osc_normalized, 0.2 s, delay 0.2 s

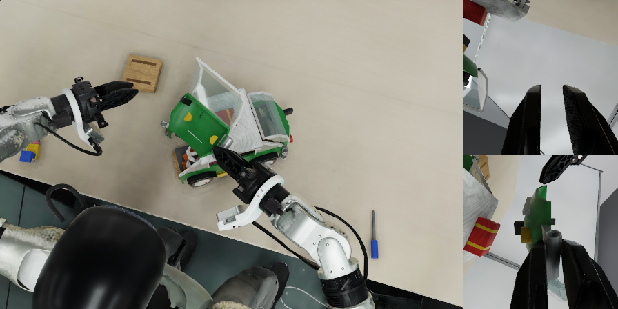R 255 -32 247, 40 90 -16, -31 30 90, 13. L 314 168 204, 72 -62 -30, 49 77 -41, 18. Camera 55 -128 928, 28 11 -95, 36 -93 0

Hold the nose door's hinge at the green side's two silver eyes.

[-0.025, 0.002, -0.018, -0.139, -0.172, 0.058, 1.00, 0.000, 0.000, 0.000, 0.000, 0.000, 0.000, 0.57]
